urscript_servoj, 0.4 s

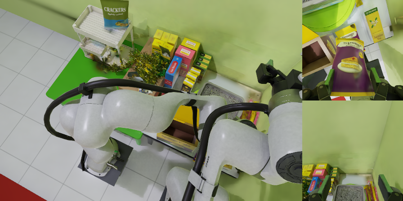R joints 0 -61 -4 -130 0 134 -2, 370 -290 741, 91 0 -42, 0 -100 0, 91. L joints -24 5 -46 -114 8 119 -52, 223 -286 282, 7 -2 -100, -33 -94 0, 72. Camera -68 -78 1239, 35 17 -92, 43 -90 0
servoj([0.0086, -1.0712, -0.0764, -2.2674, -0.0040, 2.3355, -0.0306]) # right
rq_move(0) # right
servoj([-0.4130, 0.0858, -0.8000, -1.9843, 0.1323, 2.0810, -0.9032]) # left
rq_move(53) # left

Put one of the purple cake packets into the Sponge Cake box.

servoj([-0.3463, -0.1494, -0.7452, -2.1288, -0.1174, 2.0592, -0.2524]) # left
rq_move(56) # left
